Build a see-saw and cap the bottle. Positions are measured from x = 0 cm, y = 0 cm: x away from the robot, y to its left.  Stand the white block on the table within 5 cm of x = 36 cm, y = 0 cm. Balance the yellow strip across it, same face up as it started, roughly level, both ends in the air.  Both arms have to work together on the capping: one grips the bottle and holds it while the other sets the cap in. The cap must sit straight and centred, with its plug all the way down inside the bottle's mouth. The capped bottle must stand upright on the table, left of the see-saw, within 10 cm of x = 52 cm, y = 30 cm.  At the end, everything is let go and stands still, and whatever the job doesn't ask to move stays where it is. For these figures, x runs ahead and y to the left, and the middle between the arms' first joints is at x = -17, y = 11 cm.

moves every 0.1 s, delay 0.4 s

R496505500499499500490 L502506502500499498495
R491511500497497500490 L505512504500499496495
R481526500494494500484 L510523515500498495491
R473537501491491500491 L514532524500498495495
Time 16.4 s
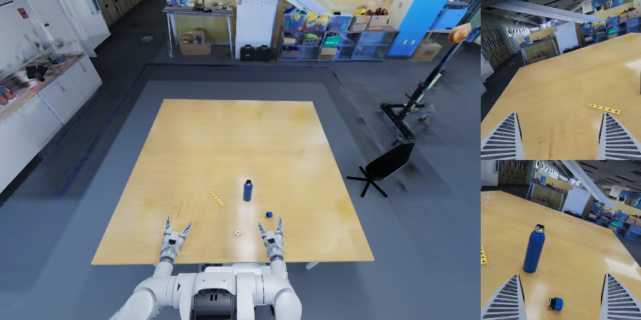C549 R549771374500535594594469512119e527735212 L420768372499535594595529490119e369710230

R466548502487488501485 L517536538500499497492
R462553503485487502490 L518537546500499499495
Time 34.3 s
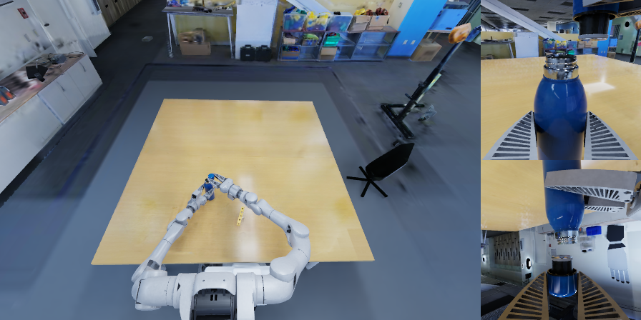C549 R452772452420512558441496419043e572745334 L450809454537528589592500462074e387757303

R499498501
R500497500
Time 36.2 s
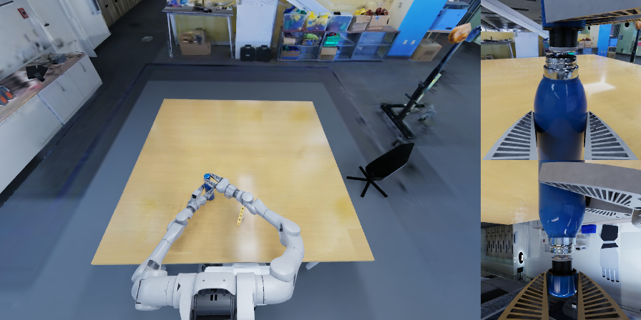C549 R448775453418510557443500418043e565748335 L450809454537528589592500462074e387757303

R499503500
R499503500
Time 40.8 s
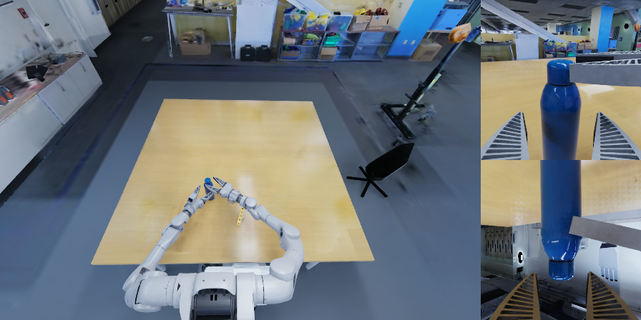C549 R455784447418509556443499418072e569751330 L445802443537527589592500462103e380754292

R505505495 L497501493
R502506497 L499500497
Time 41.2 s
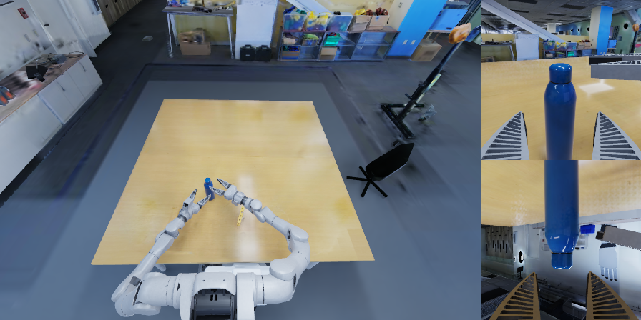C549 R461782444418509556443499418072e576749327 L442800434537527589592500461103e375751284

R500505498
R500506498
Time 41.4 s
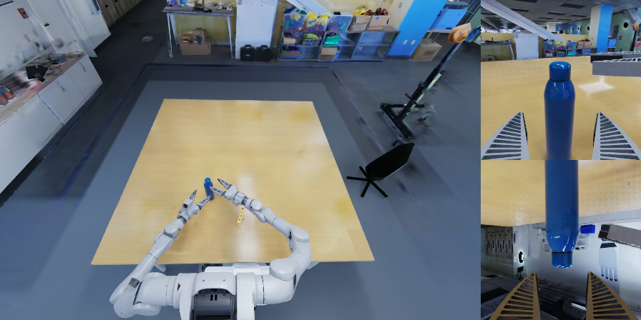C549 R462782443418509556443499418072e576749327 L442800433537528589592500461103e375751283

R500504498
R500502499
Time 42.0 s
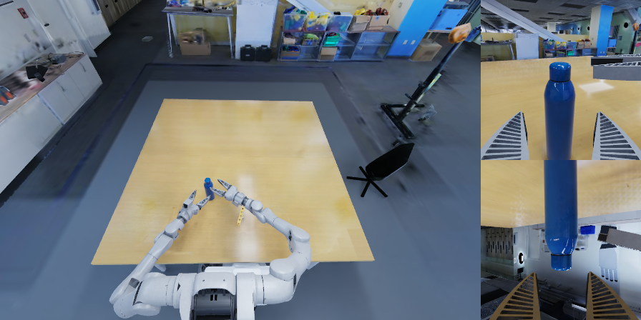C549 R462784443418510556443499418072e576749327 L442800433537528589592500462103e375750283

hold
hold
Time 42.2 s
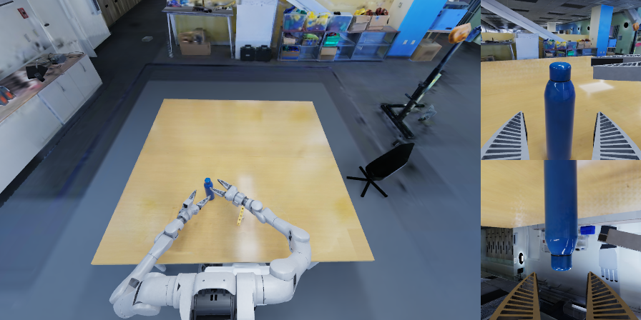C549 R462784443418510556443499418072e576749327 L442800433537528589592500462103e375750283

hold
hold
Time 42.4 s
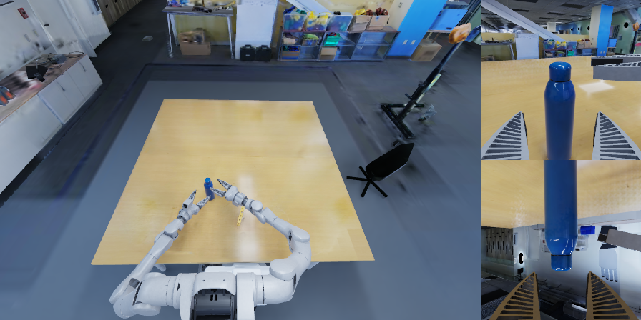C549 R462784443418510556443499418072e576749327 L442800433537528589592500462103e375750283

hold
hold
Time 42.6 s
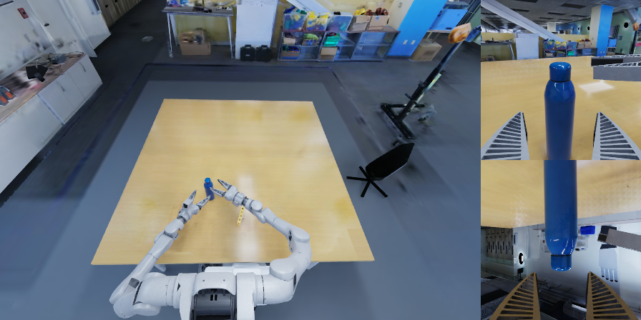C549 R462784443418510556443499418072e576749327 L442800433537528589592500462103e375750283

hold
hold
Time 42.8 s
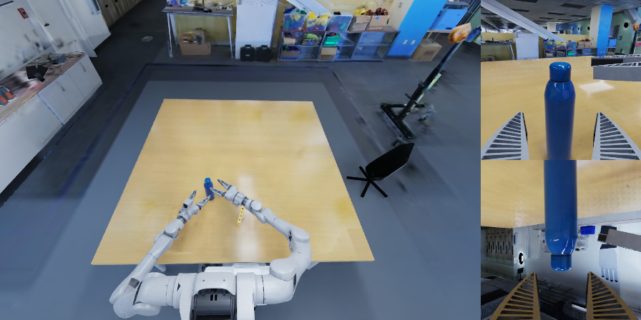C549 R462784443418510556443499418072e576749327 L442800433537528589592500462103e375750283

hold
hold
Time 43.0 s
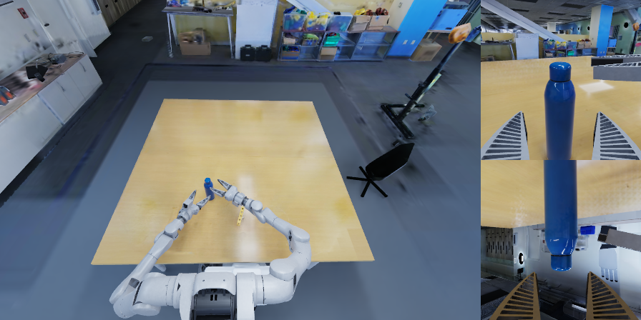C549 R462784443418510556443499418072e576749327 L442800433537528589592500462103e375750283

done
